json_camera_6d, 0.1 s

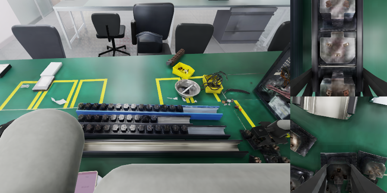R 521 211 667, -26 69 68, -16 -72 67, 31. L -419 227 646, 43 63 64, 0 71 -70, 62. Base. Camera 670, 0 -70 -72
{"right": {"position": [0.521, 0.211, 0.667], "rotation": [-0.950, -0.068, -0.303, -0.163, -0.722, 0.673], "gripper": 0.031}, "left": {"position": [-0.419, 0.227, 0.646], "rotation": [0.901, -0.304, -0.309, -0.001, 0.712, -0.702], "gripper": 0.062}, "base": [0.000, 0.000, 0.000]}

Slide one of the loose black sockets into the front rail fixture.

{"right": {"position": [0.521, 0.203, 0.656], "rotation": [-0.951, -0.072, -0.301, -0.161, -0.716, 0.680], "gripper": 0.000}, "left": {"position": [-0.420, 0.225, 0.645], "rotation": [0.901, -0.302, -0.312, -0.002, 0.716, -0.698], "gripper": 0.021}, "base": [0.000, 0.000, 0.000]}
